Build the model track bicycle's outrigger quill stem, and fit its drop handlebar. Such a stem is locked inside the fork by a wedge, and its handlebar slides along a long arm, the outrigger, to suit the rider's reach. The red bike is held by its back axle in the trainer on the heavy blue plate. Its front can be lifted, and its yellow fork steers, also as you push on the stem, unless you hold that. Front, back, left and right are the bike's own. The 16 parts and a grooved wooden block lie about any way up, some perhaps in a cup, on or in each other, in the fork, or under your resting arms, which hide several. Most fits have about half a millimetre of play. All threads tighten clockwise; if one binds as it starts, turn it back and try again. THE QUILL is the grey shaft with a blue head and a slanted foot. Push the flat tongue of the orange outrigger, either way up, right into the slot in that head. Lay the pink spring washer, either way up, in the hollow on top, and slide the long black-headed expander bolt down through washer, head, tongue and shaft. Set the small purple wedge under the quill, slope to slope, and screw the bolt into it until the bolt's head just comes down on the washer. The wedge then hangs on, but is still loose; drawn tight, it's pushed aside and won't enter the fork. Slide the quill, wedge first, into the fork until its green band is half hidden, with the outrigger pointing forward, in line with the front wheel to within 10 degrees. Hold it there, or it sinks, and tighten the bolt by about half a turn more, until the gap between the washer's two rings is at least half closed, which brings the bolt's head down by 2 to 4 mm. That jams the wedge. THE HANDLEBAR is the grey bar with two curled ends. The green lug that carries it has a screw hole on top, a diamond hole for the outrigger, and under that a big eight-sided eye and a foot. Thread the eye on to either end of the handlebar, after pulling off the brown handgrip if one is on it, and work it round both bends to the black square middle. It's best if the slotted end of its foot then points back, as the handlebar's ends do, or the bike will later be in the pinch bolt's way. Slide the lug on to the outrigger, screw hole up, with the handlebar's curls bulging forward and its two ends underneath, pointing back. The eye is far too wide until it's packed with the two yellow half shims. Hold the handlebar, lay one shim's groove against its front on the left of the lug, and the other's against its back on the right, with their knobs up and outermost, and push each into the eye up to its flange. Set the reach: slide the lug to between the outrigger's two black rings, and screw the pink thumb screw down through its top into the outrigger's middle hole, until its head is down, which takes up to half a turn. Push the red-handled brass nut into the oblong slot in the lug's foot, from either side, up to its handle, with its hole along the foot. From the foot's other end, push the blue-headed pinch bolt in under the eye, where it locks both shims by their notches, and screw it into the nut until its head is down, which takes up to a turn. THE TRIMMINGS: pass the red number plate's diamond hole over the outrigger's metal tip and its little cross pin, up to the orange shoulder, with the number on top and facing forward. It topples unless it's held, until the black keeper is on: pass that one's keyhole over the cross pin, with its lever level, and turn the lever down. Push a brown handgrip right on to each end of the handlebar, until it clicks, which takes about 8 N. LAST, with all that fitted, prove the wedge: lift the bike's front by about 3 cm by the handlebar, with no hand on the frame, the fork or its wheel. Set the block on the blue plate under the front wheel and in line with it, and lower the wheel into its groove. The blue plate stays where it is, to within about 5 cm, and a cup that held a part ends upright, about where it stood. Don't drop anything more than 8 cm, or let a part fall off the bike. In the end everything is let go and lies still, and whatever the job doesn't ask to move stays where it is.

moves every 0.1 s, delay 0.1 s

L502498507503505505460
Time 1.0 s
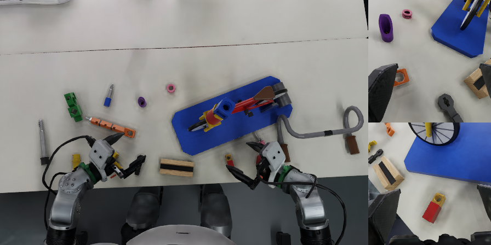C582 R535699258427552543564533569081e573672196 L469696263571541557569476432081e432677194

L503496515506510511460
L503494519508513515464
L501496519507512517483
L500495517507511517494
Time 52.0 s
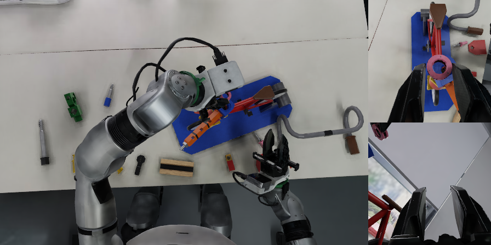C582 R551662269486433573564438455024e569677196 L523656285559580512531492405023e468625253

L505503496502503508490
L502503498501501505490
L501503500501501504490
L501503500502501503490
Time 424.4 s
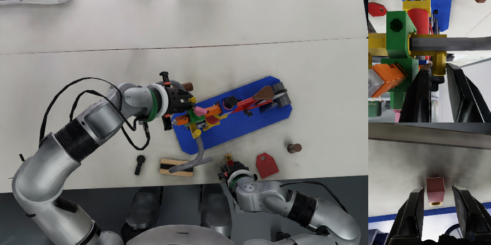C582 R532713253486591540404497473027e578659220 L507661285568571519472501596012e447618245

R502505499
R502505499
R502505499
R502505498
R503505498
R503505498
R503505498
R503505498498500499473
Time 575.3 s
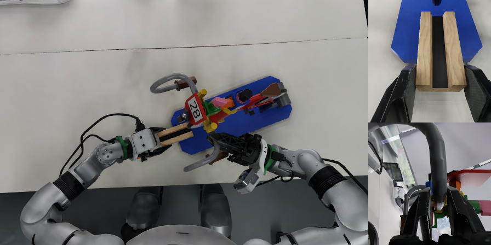C582 R514656266408473528531406513012e578640227 L492706270583548529534500406040e427665224

L517508507
L515506506
L516504506
L519503506
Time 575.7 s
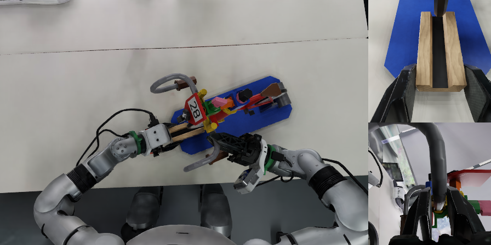C582 R514656266408473528531406513012e578640227 L500708273582549529533500406040e432669229

L512504505
L510503504
L509502503
L510501503
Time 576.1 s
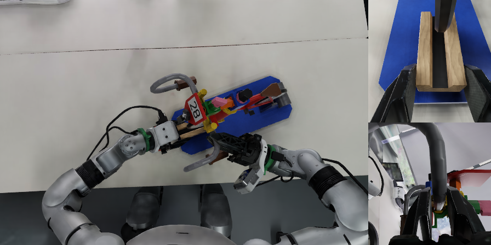C582 R514656266408473528531406513012e578640227 L503708275582550529534499406040e435670231

L509501503
L507501502
L507501502
L508501502
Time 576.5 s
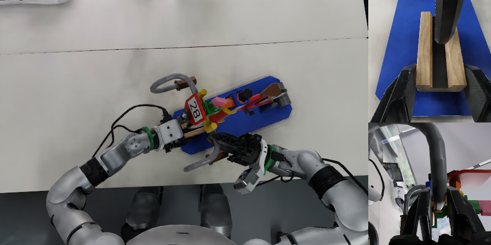C582 R514656266408473528531406513012e578640227 L506709275582550529534499406040e437671233

L509501502
L506501502
L503500501
L502500500
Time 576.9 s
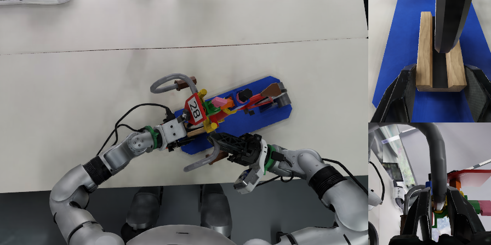C582 R514656266408473528531406513012e578640227 L507709276582550529534499406040e438672234

L503500500
L503500500
L503500500
hold
hold
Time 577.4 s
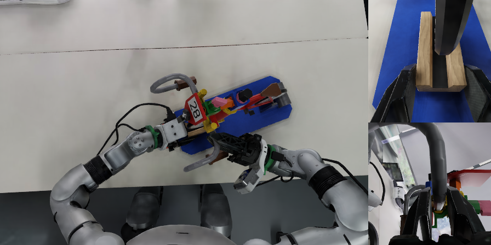C582 R514656266408473528531406513012e578640227 L508709276582550529533500406040e438672234

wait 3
L500501500
L500502500
L500504500
L500504500
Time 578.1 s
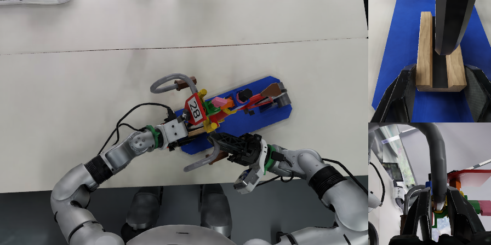C582 R514656266408473528531406513012e578640227 L508710276581551529533500406040e439672234

L500504500
L499505499
L499505498
L499505498
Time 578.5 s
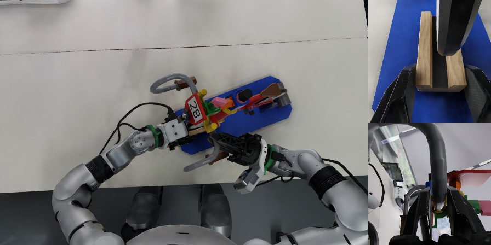C582 R514656266408473528531406513012e578640227 L508710277582550529533501405040e439672234

L500500500500500500490
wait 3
L500500500500500500514
L500500500500500500512
L500501500500500500509
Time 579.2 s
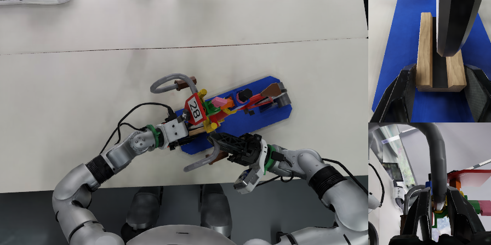C582 R514656266408473528531406513012e578640227 L508710277582550529533501405045e439672234

hold
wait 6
R497503499501500498490
R495507498501500496490
R493510497502500495490
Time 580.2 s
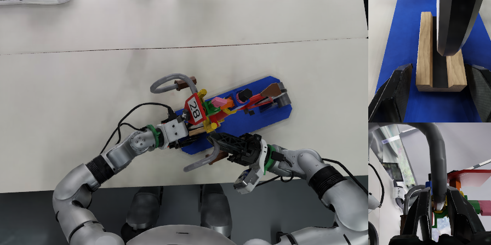C582 R514656266408474528530405512012e578641227 L509710277582550529533501405050e439673234

R494510497502501495490
R495508497502500496490
R495508497501500496490
R495508497501500496490
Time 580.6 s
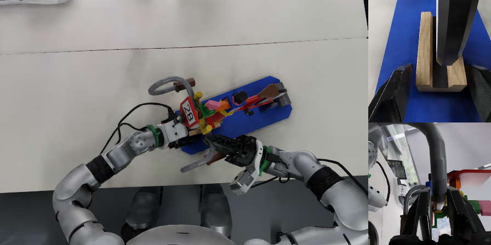C582 R512659265407478528525404510012e578641228 L509710277582549529533501405050e439673234

R495508497501500496490
R496507497501500497490
R497505498
R498504498
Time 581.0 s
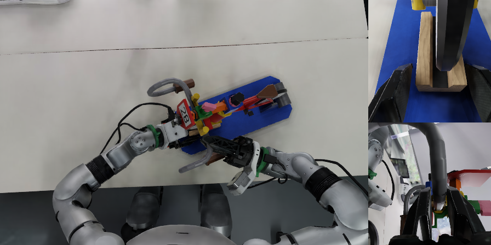C582 R511661264406481528522403509012e578641228 L509710277582549529533501405050e439673234

R499502499
R499502498
R499502498
R499502498
R499502498
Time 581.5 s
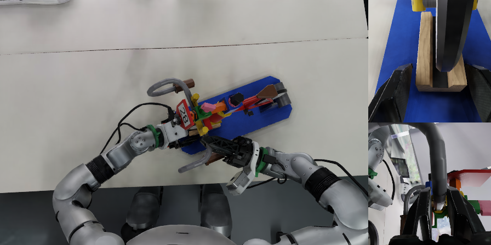C582 R510661264406481528522403509012e578641228 L509710277582549529533501405050e439673234

R499502498
R500502499
R500501499
R500501499
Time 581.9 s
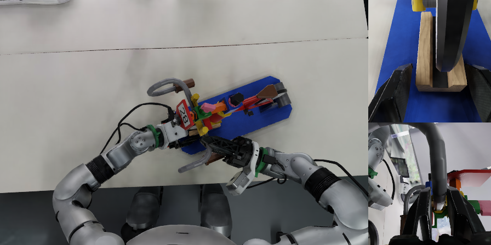C582 R510661264406481528522403508012e578641228 L509710277582549529533501405050e439673234

hold
R500501500500500499516
R500501500500500499516
R500501500500500499512
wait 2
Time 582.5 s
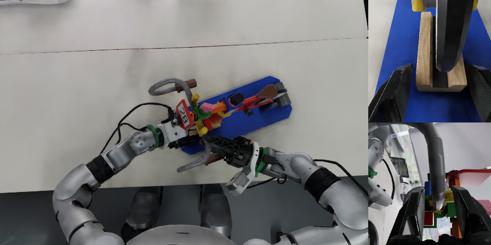C582 R510661265406481529522403508026e578641228 L509710277582549529533501405050e439673234

hold
hold
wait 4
R505501498 L496497498
R509502497 L492495497
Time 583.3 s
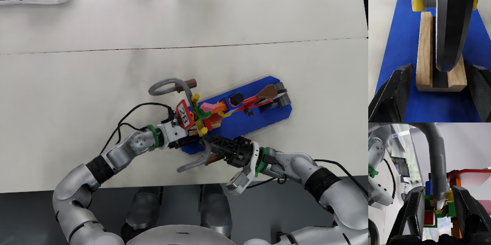C582 R511661264406482529521403508026e578641227 L508710277582550529533501406050e439672234

R519504494 L486490494
R525506492 L482487493
R528493491 L480486493
R525481491 L481487494
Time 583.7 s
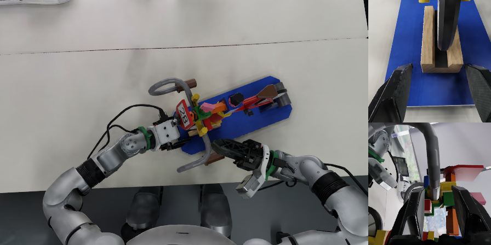C582 R517661263406482529521402507026e579639224 L502708275581551530533502406050e435670232

R522475491 L482488495
R513482494 L488491497
R506492497 L487492498
R502498499 L485494498
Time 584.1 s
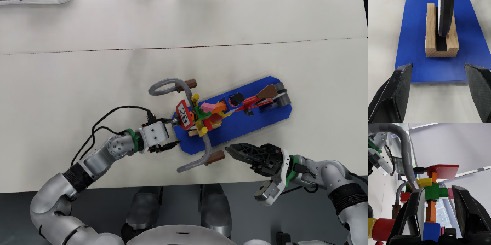C582 R524654260406482528521402508026e580635218 L496705274581550529533502405050e430666228

L483495498
R501500501 L486495498
R501500502 L488496499
R501500502 L490497500
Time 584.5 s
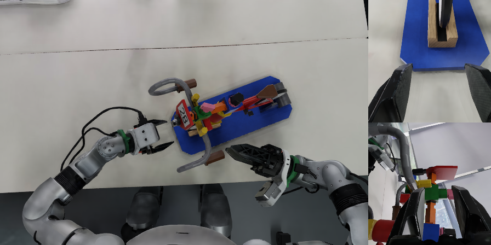C582 R524654260406482528521403508026e580635218 L491704273582550529532502405050e428664226

L490498501
L490498501
L489498501
L491498501
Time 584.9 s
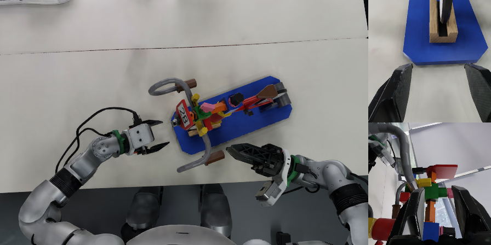C582 R524654260406482528521402508026e580635218 L488703272582549529532502405050e426663225

L494499501
L496499501
L497499501
L497499501
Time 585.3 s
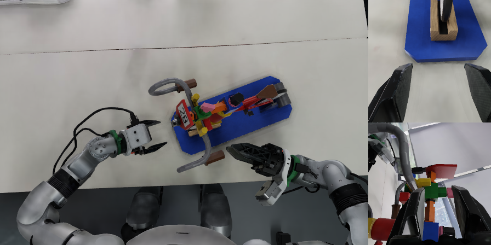C582 R524654260406482528521403508026e580635218 L487703272582549529532502405050e426662224

L497500501
L497500501
L498500501
hold
hold
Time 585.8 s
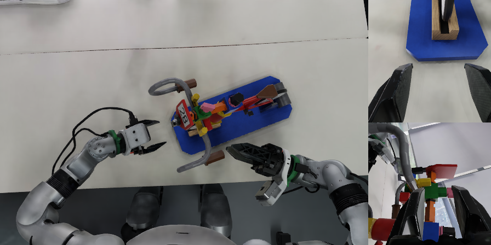C582 R524654260406482528521403508026e580635218 L486703272582549529533502405050e426662224

hold
hold
R509506499501497493474
R518512497503495486474
R523522492504493480488
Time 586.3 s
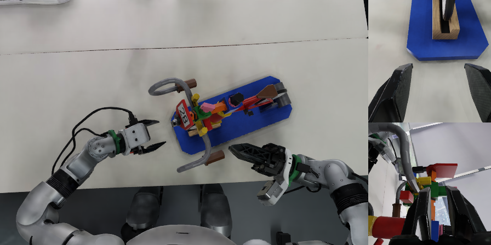C582 R526655260405485527518402508007e580635218 L486703273582549529533501406050e426662224

R523529488505494479500
R520536490503494480500
R516541493502495481500
R512535497501496484500
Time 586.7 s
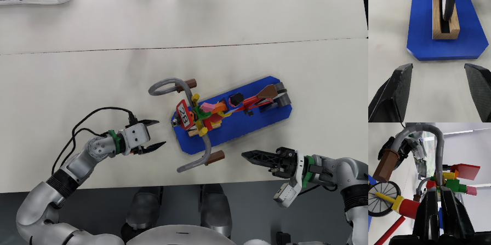C582 R533665257402506519495400504000e580635219 L486703273582549529533501406050e426662224

R506535501498494491500
R501535504496492496500
R499535505495492497500
R503525505497496497500
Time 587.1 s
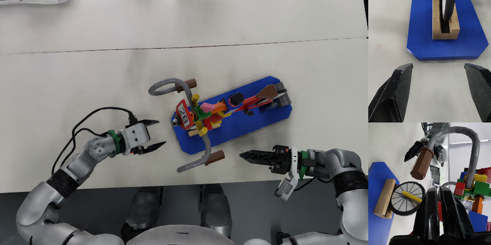C582 R533676257401514509487401506000e579639225 L486703273582549529533501406050e426662224

R500519503497496498500
R496516502496496500500
R494514501496495501500
R496512501497496500500
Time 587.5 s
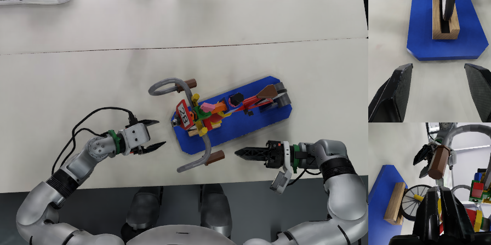C582 R531682259401512503488401510000e576645231 L486703273582549529533501406050e426662224

R498510501498497499500e496512505
R500507500e498509501
R498503501
R495501501
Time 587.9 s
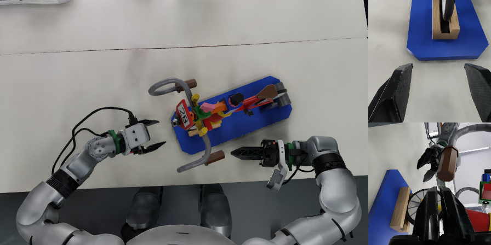C582 R529685259401511500489401512000e574649233 L486703273582549529533501406050e426662224

R493502500
R494501500
R497501500
hold
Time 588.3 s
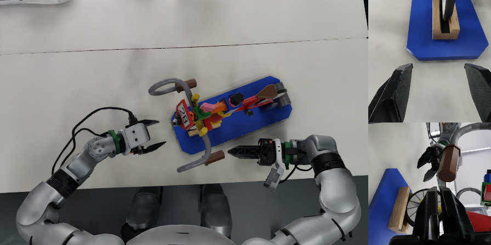C582 R528686259401512500488401512000e574649233 L486703273582549529533501406050e426662224

hold
hold
R509497498500499500540
R516493497500499500540
R520493497500499499529
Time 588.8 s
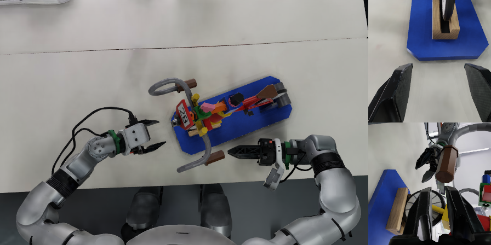C582 R529684259401510499490401512031e574648233 L486703273582549529533501406050e426662224

R516496499500500498509
R513498499
R513498499
R513497499
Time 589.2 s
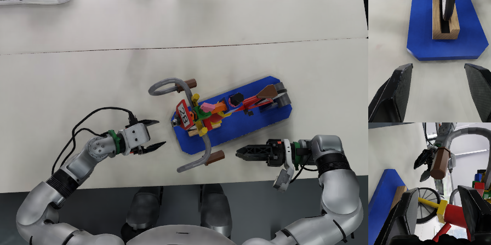C582 R533683258401510498490401512040e575648233 L486703273582549529533501406050e426662224

R512498499
R511497499
R510497499500502497500
R507497500
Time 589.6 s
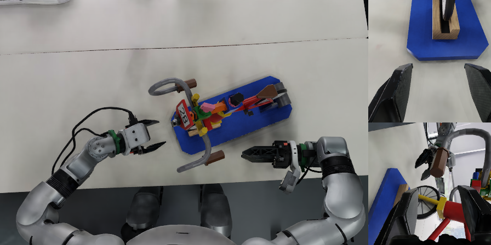C582 R536682258401511500489401513040e576648231 L486703273582549529533501406050e426662224

R504498500
R503500500
R503501499
R503501499
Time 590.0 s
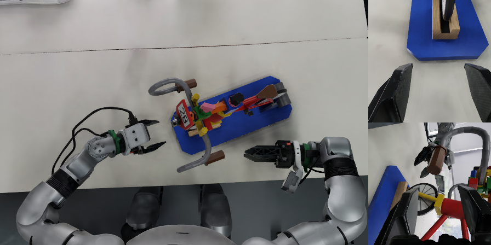C582 R537681258401512501488401512040e576647230 L486703273582549529533501406050e426662224

R502501499
R502501500
hold
hold
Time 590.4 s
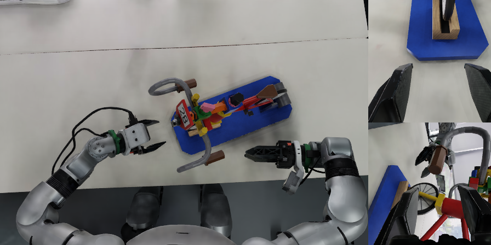C582 R537681258401513501487402512040e576647230 L486703273582549529533501406050e426662224

hold
hold
hold
hold
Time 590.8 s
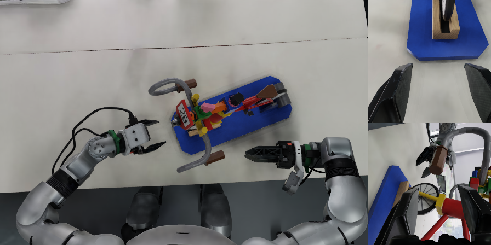C582 R537681258401513500487402512040e576647230 L486703273582549529533501406050e426662224

hold
hold
hold
hold
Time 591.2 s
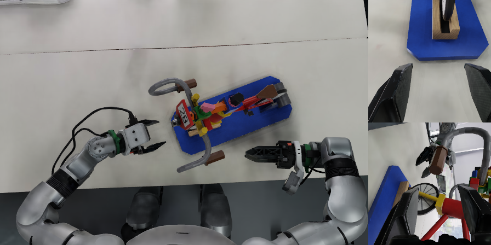C582 R537681258401513500487402512040e576647230 L486703273582549529533501406050e426662224

hold
hold
hold
hold
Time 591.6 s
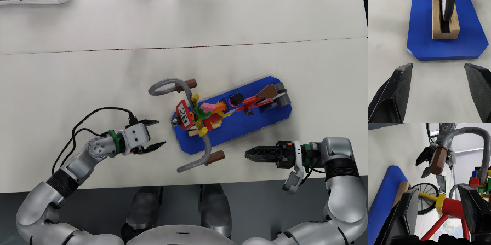C582 R537681258401513501487402512040e576647230 L486703273582549529533501406050e426662224

done
